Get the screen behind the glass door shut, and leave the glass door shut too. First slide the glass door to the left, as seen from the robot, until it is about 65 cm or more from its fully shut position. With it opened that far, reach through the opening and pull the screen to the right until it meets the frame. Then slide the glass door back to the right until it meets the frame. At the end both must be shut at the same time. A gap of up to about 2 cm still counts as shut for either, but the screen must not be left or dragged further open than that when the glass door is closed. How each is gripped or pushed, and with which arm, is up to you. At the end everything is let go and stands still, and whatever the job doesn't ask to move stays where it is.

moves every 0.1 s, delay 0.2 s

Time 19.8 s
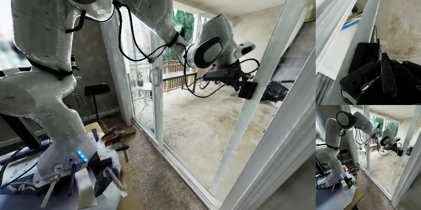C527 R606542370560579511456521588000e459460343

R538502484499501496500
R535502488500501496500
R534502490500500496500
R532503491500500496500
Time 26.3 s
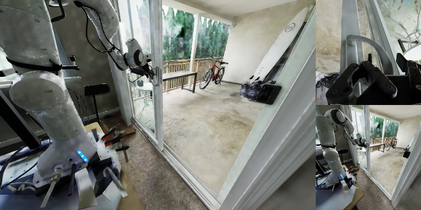C527 R485548483527579555421485560055e426447358

R499498499
R499498499
R499498499
R499499499
R499499498
R499500498
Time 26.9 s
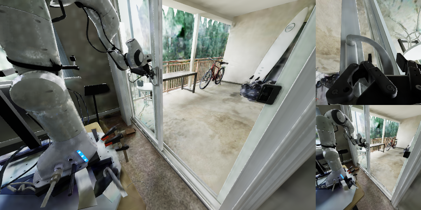C527 R485548484527579555421485560055e426447359

R499500498
R499500498
R499500498
R499500498
R499500498
R499500498
R499500498
R499500498
R500499498
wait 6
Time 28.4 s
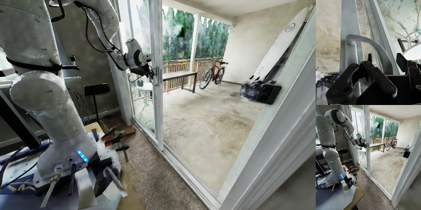C527 R485547483527579555421485560055e426447358

hold
R501501501499500500460
R502501504499500500460
R503501505499500500460
R503501505499500500460
R503501506499500500468
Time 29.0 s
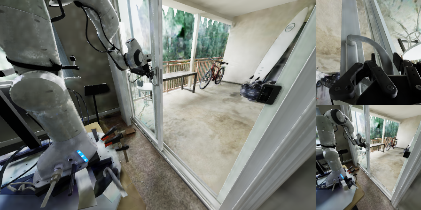C527 R485547483527579555421485560033e426447358

R503501506499500500471
R506501503499501500471
R509501500499501500471
R515501492499502499490
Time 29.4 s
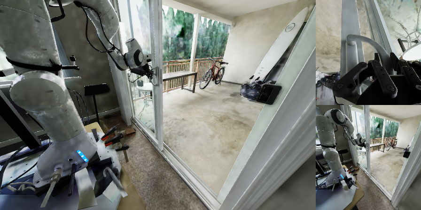C527 R485547483528579555421485560029e426447358

R521501485499503499490
R529501474498504498490
R538501464498505498490
R546501453498506497490
R554501443497508497490
R551501448497507497490
R555501444496508497490
R556501441496509497490
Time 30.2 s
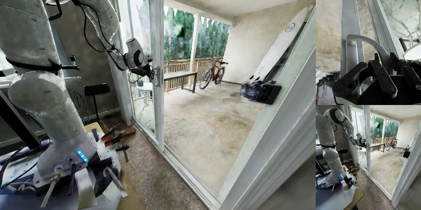C527 R489547477530578555422486561029e425446356

R556501440497510497490
R556501440497510497490
R554502441498510498490
R553502442498510498490
